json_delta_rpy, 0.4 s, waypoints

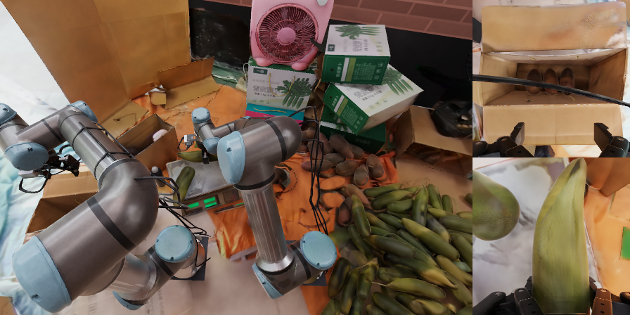R 486 196 152, 0 0 -100, 99 11 0, 63. L 209 652 421, -1 0 -100, -18 98 0, 88. Camera -195 43 1211, 54 0 -84, 4 -100 2

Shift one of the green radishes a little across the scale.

{"right": {"position": {"x": -5.2, "y": 1.0, "z": 73.3}, "rotation": {"roll": 0.0, "pitch": 0.0, "yaw": 18.4}, "grip": 0.27}, "left": {"position": {"x": -0.1, "y": 0.1, "z": -0.1}}}
